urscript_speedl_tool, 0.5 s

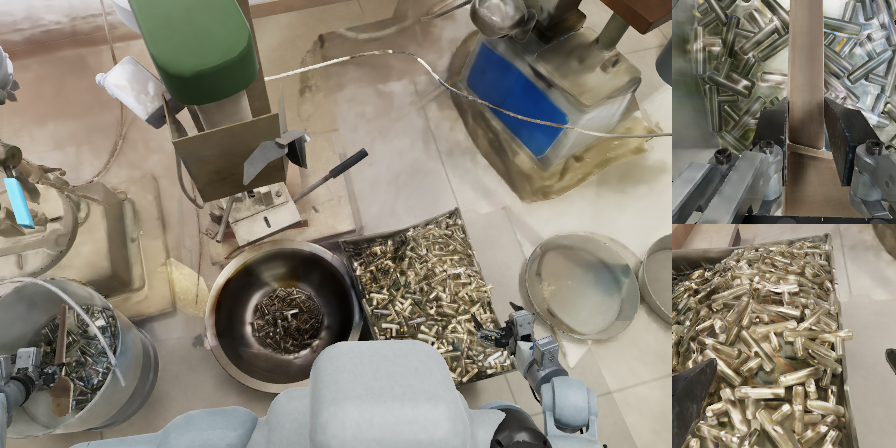R 372 1162 316, -24 58 78, 96 1 28, 101. L -711 1271 198, -4 89 45, 99 0 10, 22. Camera 1542, 0 91 42, 100 0 0

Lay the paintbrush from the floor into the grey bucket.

speedl(in_tool([0.000, 0.000, 0.000, 0.00, 0.00, 0.00]), a=5) # right
rq_move(0) # right
speedl(in_tool([-0.036, -0.010, 0.082, -0.05, -0.10, 0.10]), a=5) # left
rq_move(240) # left
